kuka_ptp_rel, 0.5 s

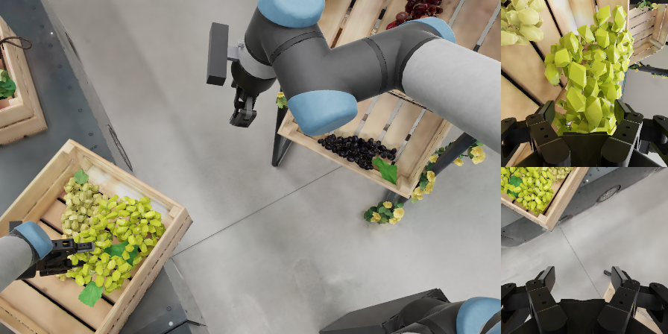R joints -187 -86 116 -132 -78 -66, 537 -128 936, 23 18 -96, 86 -50 11, 68. L joints -168 -34 97 -116 -141 36, 519 298 624, -21 -84 -50, 2 -52 86, 70. Camera 168 49 1566, 35 -19 -92, -49 -87 0

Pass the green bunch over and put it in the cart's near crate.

R: PTP_REL {A1 0.00, A2 -0.05, A3 0.05, A4 0.00, A5 0.00, A6 0.00}
L: PTP_REL {A1 -0.04, A2 2.73, A3 -1.16, A4 -1.60, A5 -0.02, A6 -0.04}
L: GRIP(31.5)
